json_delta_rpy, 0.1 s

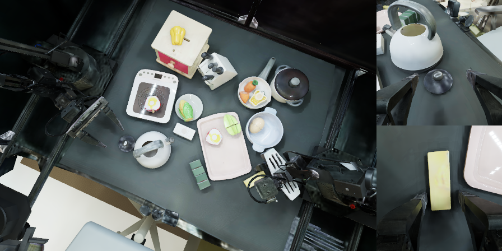R -76 -244 11, -28 24 -93, 62 78 1, 43. L -156 258 61, -31 -91 -28, -95 32 0, 66. Camera -120 8 721, 14 6 -99, 40 -92 0

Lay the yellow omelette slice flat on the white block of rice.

{"right": {"position": {"x": 0.0, "y": 0.6, "z": 0.8}, "grip": 0.57}, "left": {"position": {"x": -0.6, "y": 0.0, "z": 0.0}}}
